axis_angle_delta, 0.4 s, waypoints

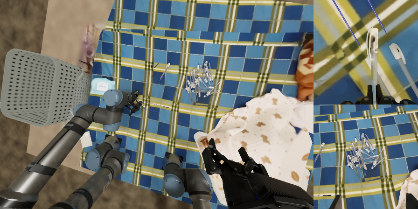R 370 -318 438, 51 -2 -86, -3 -100 0, 88. L 416 126 55, 0 0 -100, -87 49 0, 8. Camera 465 -113 781, -7 11 -99, 23 -97 -12

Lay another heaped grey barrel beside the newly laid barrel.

left position: -10.9 5.2 -3.0; rotation: 0.00 0.00 1.00 28.2; gripper: 0.0
